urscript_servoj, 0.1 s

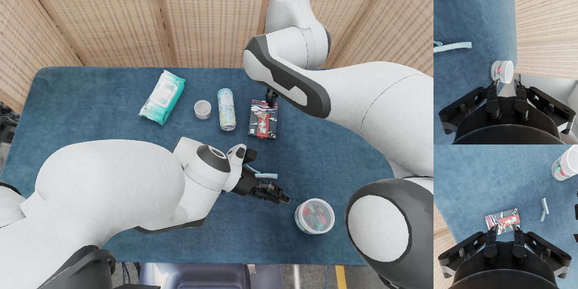R joints -18 43 35 -82 -28 108 85, 674 -178 148, -14 -10 -99, -95 31 10, 36. L joints -19 25 -15 -130 -91 126 16, 366 -198 108, -23 -88 -42, -11 -41 91, 38. Camera 217 -28 848, 38 2 -93, 7 -100 1
servoj([-0.3179, 0.7480, 0.6025, -1.4397, -0.4916, 1.8790, 1.4785]) # right
rq_move(148) # right
servoj([-0.3294, 0.4281, -0.2679, -2.2622, -1.5906, 2.1938, 0.2741]) # left
rq_move(142) # left

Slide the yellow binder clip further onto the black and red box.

servoj([-0.3526, 0.7184, 0.6258, -1.4896, -0.4598, 1.8917, 1.4564]) # right
